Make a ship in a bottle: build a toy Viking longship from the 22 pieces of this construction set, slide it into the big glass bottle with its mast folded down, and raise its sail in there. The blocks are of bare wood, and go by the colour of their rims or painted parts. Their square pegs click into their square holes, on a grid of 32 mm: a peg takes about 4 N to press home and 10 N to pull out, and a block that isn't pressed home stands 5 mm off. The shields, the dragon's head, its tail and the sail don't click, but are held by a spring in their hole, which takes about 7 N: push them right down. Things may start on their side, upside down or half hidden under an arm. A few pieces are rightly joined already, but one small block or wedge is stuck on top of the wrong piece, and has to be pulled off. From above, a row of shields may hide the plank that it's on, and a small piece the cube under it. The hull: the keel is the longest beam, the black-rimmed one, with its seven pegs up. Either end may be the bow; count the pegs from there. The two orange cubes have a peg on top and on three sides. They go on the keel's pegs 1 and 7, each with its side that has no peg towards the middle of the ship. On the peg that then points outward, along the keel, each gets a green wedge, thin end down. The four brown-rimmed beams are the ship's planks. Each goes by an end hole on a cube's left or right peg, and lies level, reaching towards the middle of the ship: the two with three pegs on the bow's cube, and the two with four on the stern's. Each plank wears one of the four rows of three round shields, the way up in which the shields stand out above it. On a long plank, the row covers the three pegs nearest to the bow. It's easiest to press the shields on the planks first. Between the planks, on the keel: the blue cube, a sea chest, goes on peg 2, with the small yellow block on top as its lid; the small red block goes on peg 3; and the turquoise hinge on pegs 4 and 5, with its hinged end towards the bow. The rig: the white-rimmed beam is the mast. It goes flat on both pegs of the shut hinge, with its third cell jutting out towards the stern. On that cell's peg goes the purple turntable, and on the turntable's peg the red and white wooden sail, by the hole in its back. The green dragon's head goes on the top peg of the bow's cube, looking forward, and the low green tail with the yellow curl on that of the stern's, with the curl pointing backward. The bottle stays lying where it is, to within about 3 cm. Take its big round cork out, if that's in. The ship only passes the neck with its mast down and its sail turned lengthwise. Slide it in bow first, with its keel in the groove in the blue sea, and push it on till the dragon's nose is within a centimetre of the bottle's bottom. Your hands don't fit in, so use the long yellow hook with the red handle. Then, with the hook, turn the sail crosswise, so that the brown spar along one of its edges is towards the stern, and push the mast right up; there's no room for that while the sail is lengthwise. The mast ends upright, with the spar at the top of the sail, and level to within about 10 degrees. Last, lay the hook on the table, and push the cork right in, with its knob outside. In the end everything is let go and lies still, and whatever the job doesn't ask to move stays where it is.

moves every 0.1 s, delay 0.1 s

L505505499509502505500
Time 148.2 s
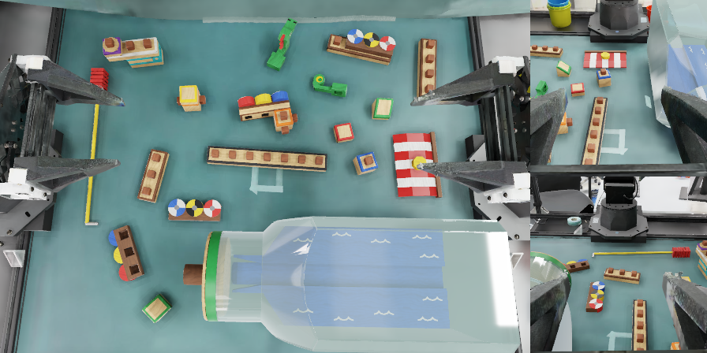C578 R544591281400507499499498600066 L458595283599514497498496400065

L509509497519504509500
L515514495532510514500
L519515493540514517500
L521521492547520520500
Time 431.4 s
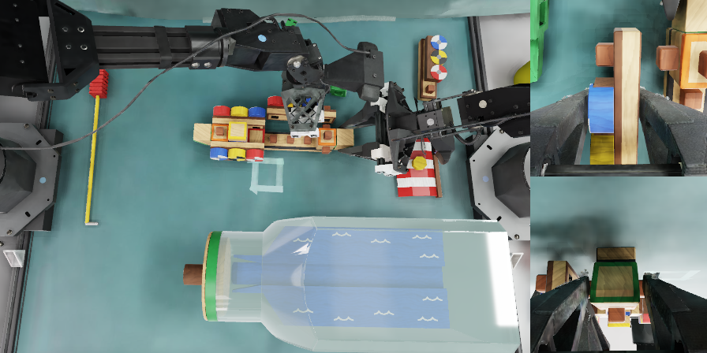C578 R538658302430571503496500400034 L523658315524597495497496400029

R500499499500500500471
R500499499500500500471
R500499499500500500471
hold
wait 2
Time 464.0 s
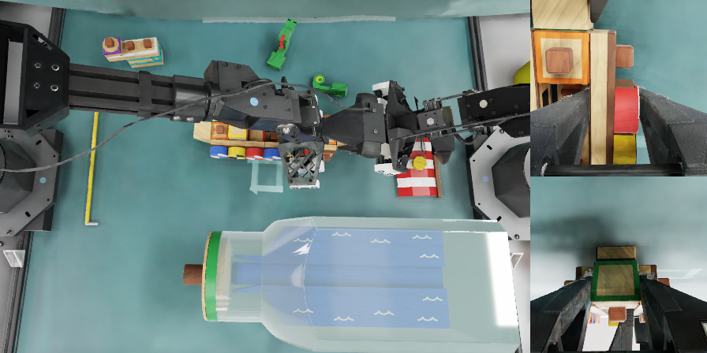C578 R538657302430571504495500400031 L522656294527596498500498400029

L500501496
L501501495
L501501495
L501501495
L501501495
L501500496
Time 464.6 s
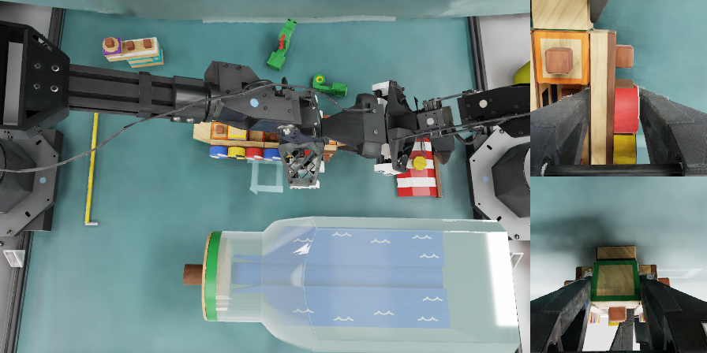C578 R538657302430571504495500400031 L522656294527596499501499400029

L501500497
L501501497
L500501497
L500501497
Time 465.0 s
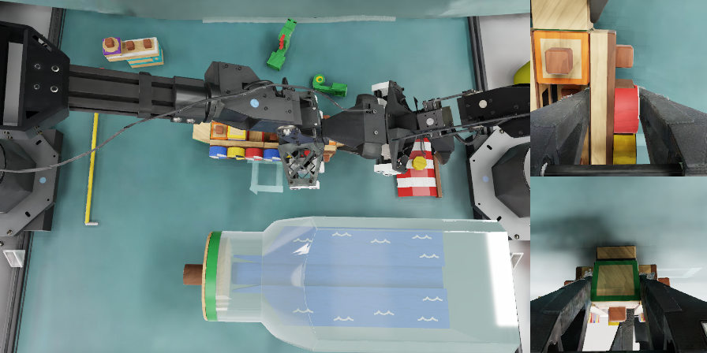C578 R538657302430571503495500400031 L522656294527596499501499400029

L500501497
L500501497
L500501498
L500501498
L500501499
R500500499 L500499501
R499500500500500500516 L500499501500500500515
R499500500500500500516 L500499501500500500515
R500500500500500500514 L500500501500500500512
R498498500 L499500505
R499498500 L499500508
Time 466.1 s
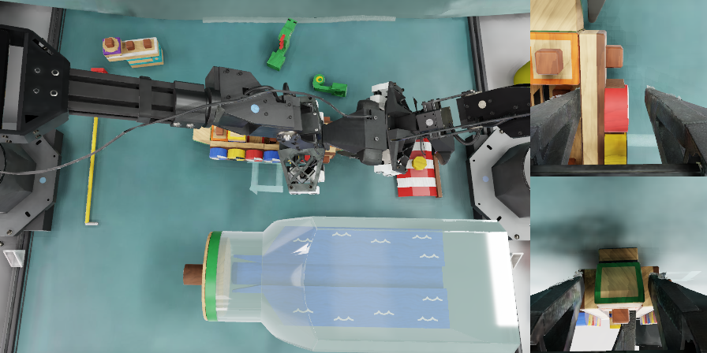C578 R538658302431572503495500400046 L522656292527596498499498400042

R499498500 L500499508
L499500508
R508490500 L496487508
R516481499 L493474506
R524476500 L494454517499501499500
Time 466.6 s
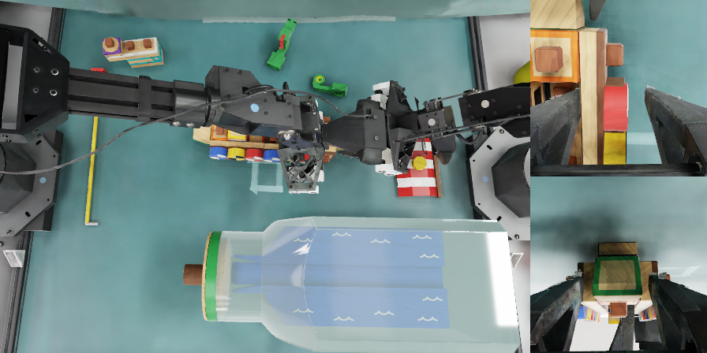C578 R539656302430571503494499400046 L521655292526597498500498400042

R529477499 L495442529498503498500
R520487499 L500440551497506496500
R511496500503498498500 L502444569496509494500
R506502499 L502475579496510492506
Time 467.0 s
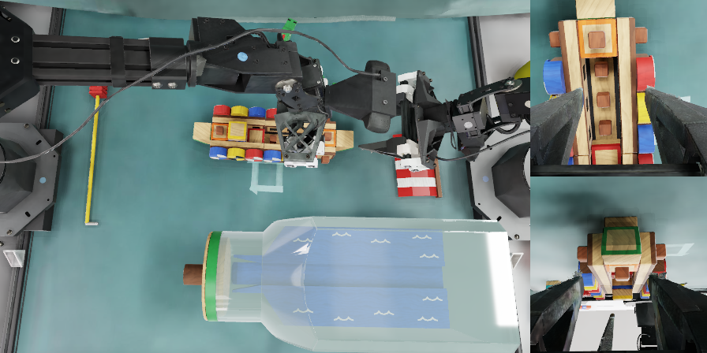C578 R545648302429571504493499400046 L521639301527596493490496401042

R504503499 L501503581496511490506
R503503499 L498530569497508492500
R503503499 L496544557498506493500
R502502499 L499543538499503495500
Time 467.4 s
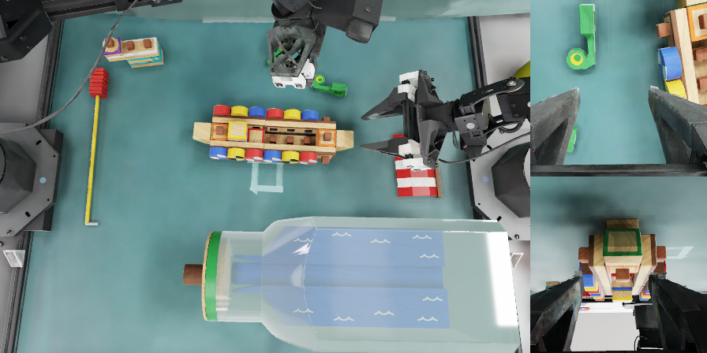C578 R546648302430571504494500400046 L521638327536592486476495403047

L500542522
R501501499 L503532507498500500500
L504524499
L506516497498501500500
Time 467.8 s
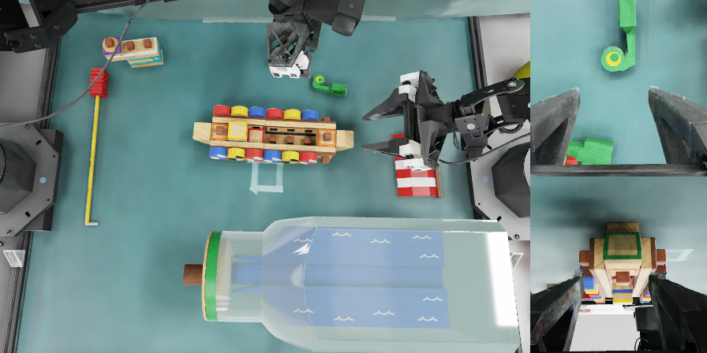C578 R546649302430572504494500400046 L522648335540591485473496404047

L506513495
L505509497
L503506497
L501505499
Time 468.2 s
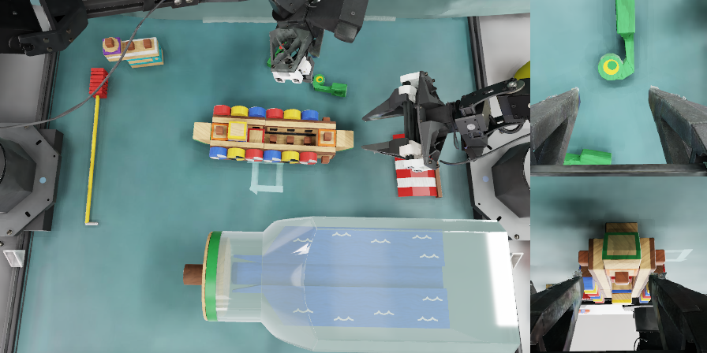C578 R546648302430572504494500400046 L523651334540590484472495404047

L501504500
L501504499
L501505500
L501504500
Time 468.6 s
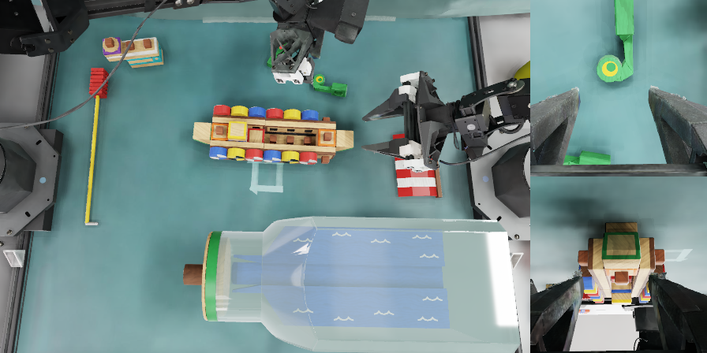C578 R546648302430572504494500400046 L524652334540590484472495404047

L500502500
hold
hold
L502505500500499495500
L505509499499498490500
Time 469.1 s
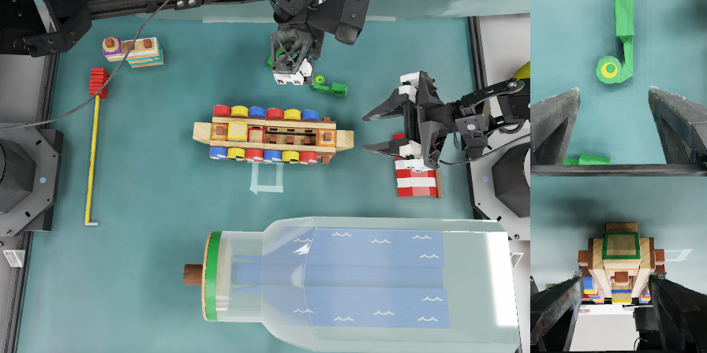C578 R546648302430572504494500400046 L524652334541590484472495404047

L505518497499498493500
L505522496498498498500
L505524495
L506525496
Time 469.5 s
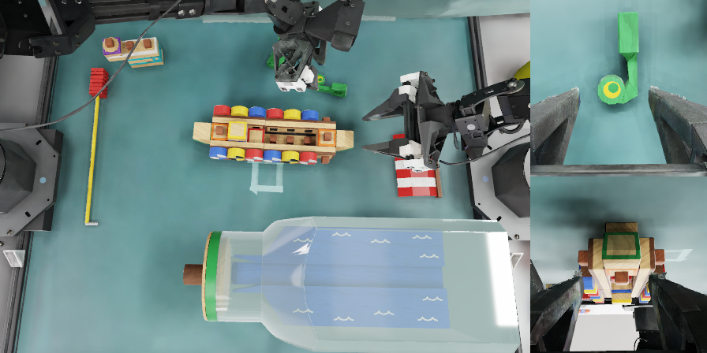C578 R546648302430572504494500400046 L527659333547587483474496404047

L506513496
L504505497
L502500498
hold
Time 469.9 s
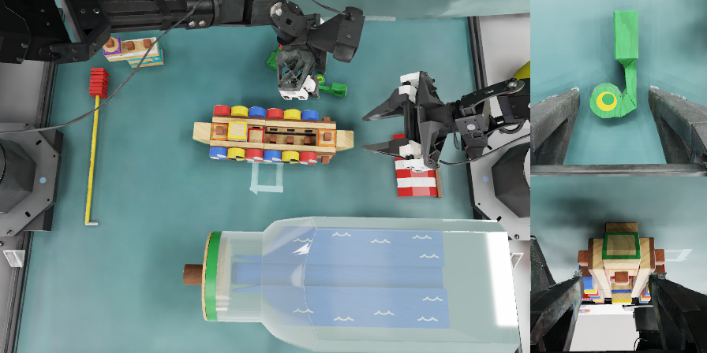C578 R546648302430572504494500400046 L528663332547587483473495404047

hold
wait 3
L500500500500500500460
L500500500500500500460
L500499500500500500467
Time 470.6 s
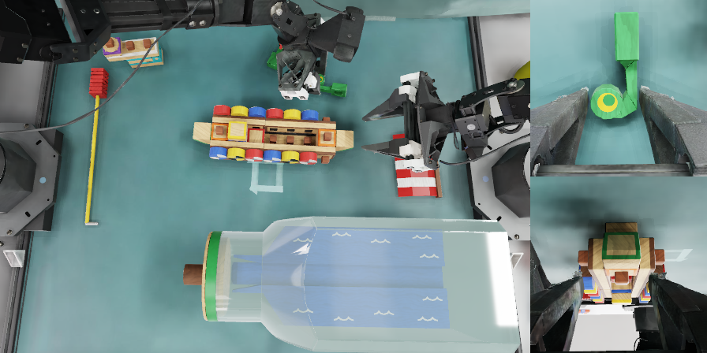C578 R546648302430572504494500400046 L528663332547587483473496404032

L500500500500500500472
L500500500500500500472
L500500499500500500472
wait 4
R495490502501500504500 L500489500
R489478504502500508500 L501477500
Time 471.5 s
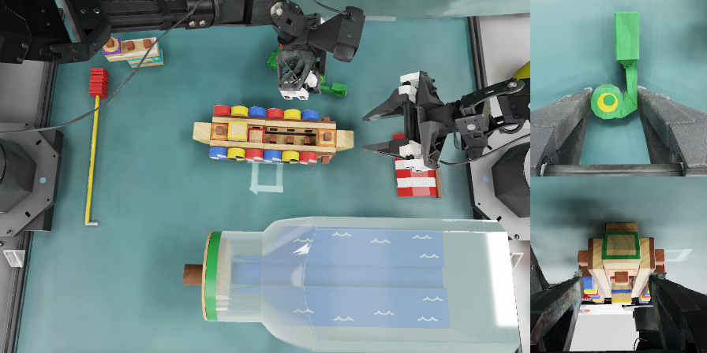C578 R546648302430571504494500400046 L528663332547587483473495404030

R483460505503501513500 L500459491499507498490
R479447506504501517500 L501442484499513495490
R478433507504503521500 L499429470498525490490
R479424508503505523500 L498424459496534486490
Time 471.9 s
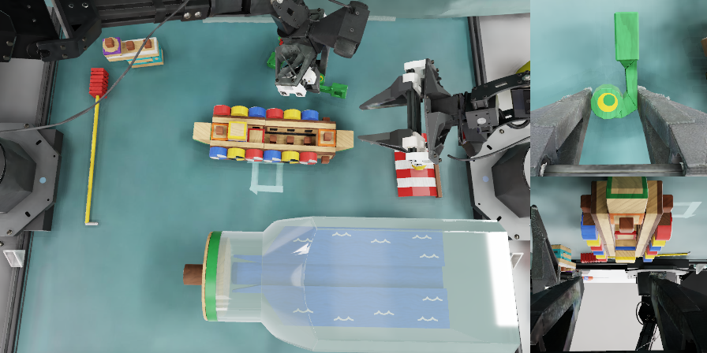C578 R542636303420560507492502400046 L527654328544586476463493407030

R484418514496513525500 L495427450494540480490
R490417521490520525500 L492431445493543475490
R498429527479527522500 L490442447493542470490
R505440530470531520500 L487453449492540467490
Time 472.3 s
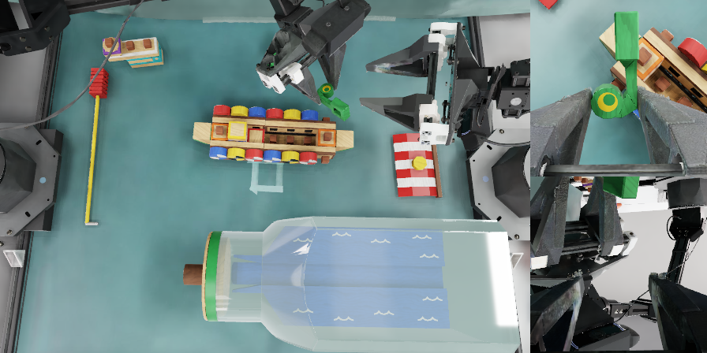C578 R537611308409537520475491404046 L525633311544573448421504438030

R510462525463531515500 L487466455492534465490
R512478519459529512500 L488473461491530463490
R511494507455524507500 L491479471492521466490
R511503498452521505500 L492482478493515468490
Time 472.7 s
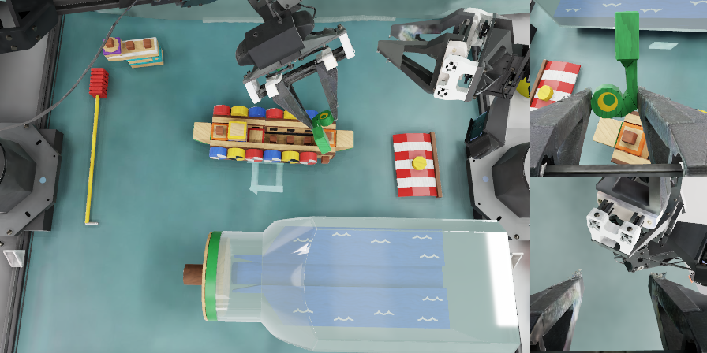C578 R541600315415535538448448432046 L521623297543549424412540475030

R509508482447517503500 L493487484494510475490
R505509470445513502500 L493488489495507479490
R499503456446508501500 L495491494496503488490
R497499448445505500500 L496494498497501495490
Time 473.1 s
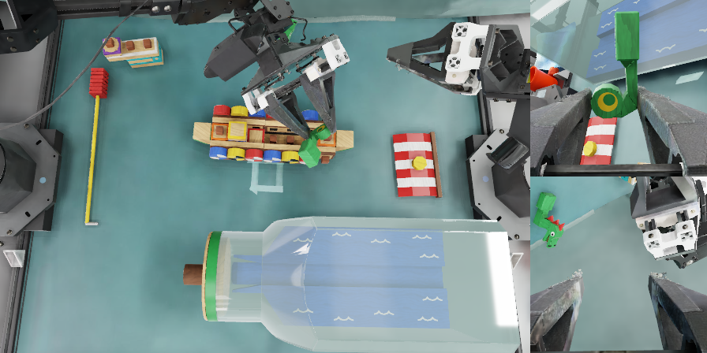C578 R544605308421556527440421486046 L519620292545532417426565485030

R486494441446502497500 L497496500
R477490438446501494500 L497496499
R469496457461501492500 L497497500
R466502477476502492500 L497497500
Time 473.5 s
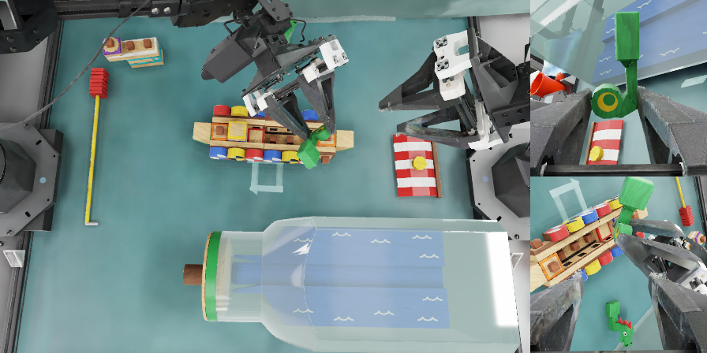C578 R540604288426566490435433536046 L519620291545530416427567485030

R469507491487502494500 L497497500
R472509495492502496500 L498497500
R478504497496501499500 L499497501
R481498498498501502500 L500497502
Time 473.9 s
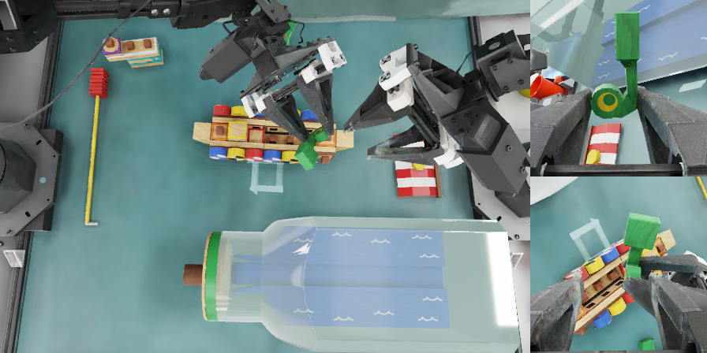C578 R530609284432571480430446547046 L518620291545529416427566484030

R484495499499501503500 L500498502
R485493500499501504500 L500498502
R488493500499501503500
R492493501
